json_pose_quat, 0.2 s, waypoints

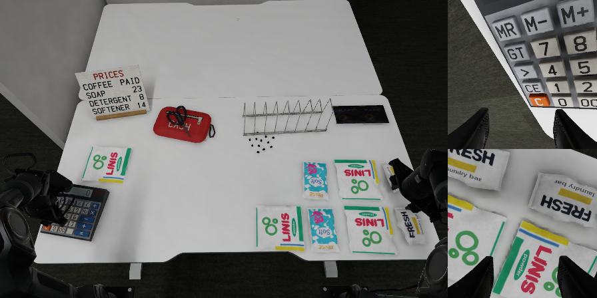R 258 -471 143, 7 -21 -98, -94 -33 0, 51. L 232 533 68, -9 40 -91, -48 -82 -32, 52. Camera 14 -7 861, 48 2 -88, 0 -100 -2
{"right": {"position": [0.258, -0.471, 0.143], "rotation": [0.065, 0.812, -0.573, 0.089], "gripper": 0.051}, "left": {"position": [0.232, 0.533, 0.068], "rotation": [0.189, -0.949, 0.232, 0.095], "gripper": 0.052}}

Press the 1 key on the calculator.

{"right": {"position": [0.258, -0.470, 0.143], "rotation": [0.069, 0.810, -0.575, 0.090], "gripper": 0.052}, "left": {"position": [0.236, 0.536, 0.066], "rotation": [0.191, -0.948, 0.237, 0.094]}}
